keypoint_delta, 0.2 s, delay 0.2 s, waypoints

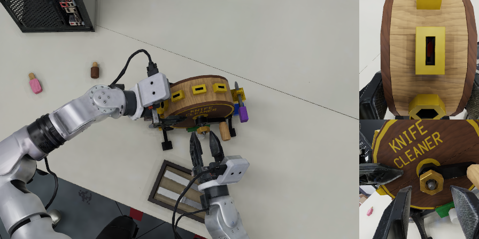R 49 816 222, -21 0 98, 83 53 18, 39. L -2 787 287, 84 51 18, 20 1 -98, 62. Camera 942, 0 95 30, 100 0 0

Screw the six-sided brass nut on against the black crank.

R501499500494552499511441501 L499500501493499537510501458
